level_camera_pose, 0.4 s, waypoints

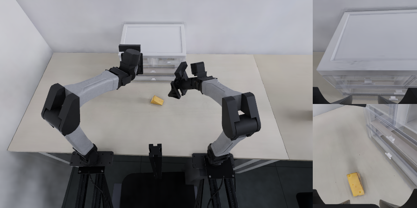R 67 781 506, -80 53 28, 43 18 89, 55. L -129 686 601, 0 46 89, 100 3 -2, 48. Camera 876, -2 87 48, 100 2 0
R517695376420553528543518589055 L468671400500546589600503498048

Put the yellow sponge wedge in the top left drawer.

R509698374415546526532506595056 L468669399502543590600501497047
